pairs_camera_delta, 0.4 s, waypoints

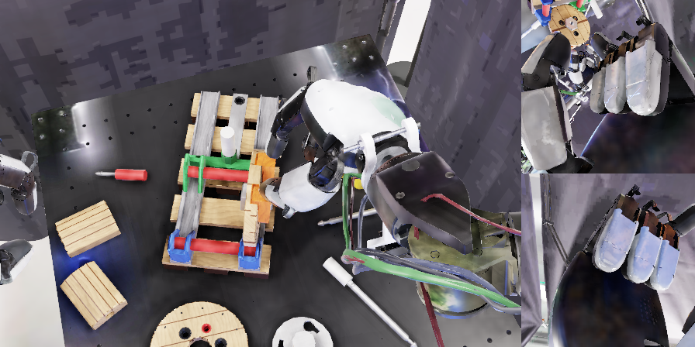R 12 -5 629, -86 16 48, -11 86 -49, 28, tips 33 96 71, 33 43 77, 25 75 6, 39 75 -6, 52 74 -22. L -216 48 564, 62 20 76, 4 -97 23, 23, tips 23 -92 68, 22 -43 70, 23 -72 9, 39 -70 -3, 56 -67 -12. Camera 698, 0 -49 -87

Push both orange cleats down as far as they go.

R: position x=-2 y=+8 z=+11 rotation rx=+0.1 ry=+0.3 rz=-0.4 grip=-3 thumb thumb_x=+0 thumb_y=+0 thumb_z=+0 index index_x=+0 index_y=+0 index_z=+0 | L: position x=-1 y=+0 z=+0 rotation rx=-0.3 ry=+0.2 rz=+0.0 grip=+5 thumb thumb_x=+0 thumb_y=+1 thumb_z=+0 index index_x=+0 index_y=-1 index_z=+0
